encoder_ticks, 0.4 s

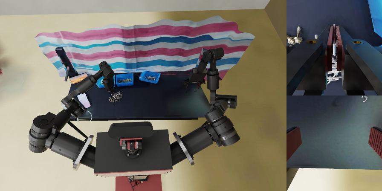R joints -69 60 125 -111 45 143 16, 439 -434 143, -1 0 -100, 1 -100 0, 86. L joints 30 88 -60 -67 -40 106 -127, 496 185 17, 0 0 -100, 93 -36 0, 4. Camera -195 -32 1288, 45 -3 -89, -4 -100 1
1259,2735,3467,790,2560,3672,2229,86,2386,3055,1361,1286,1588,3250,601,4

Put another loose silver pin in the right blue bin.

1259,2735,3467,790,2560,3672,2229,86,2372,3052,1353,1271,1579,3276,591,0
